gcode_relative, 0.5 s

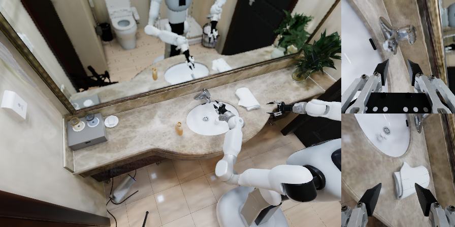R 493 -188 178, 63 31 -71, 77 -19 61, 65. L 712 113 99, 93 -3 -37, 34 -33 88, 38. Camera 23 748 1217, 53 -19 -83, -33 -94 1

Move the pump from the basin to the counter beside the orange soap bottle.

T1 G91 G1 X0.3 Y0.0 Z0.1 A0.0 B0.0 C0.0 S65.2
T2 G91 G1 X-19.6 Y-23.7 Z-27.8 A18.0 B8.0 C-5.6 S46.5
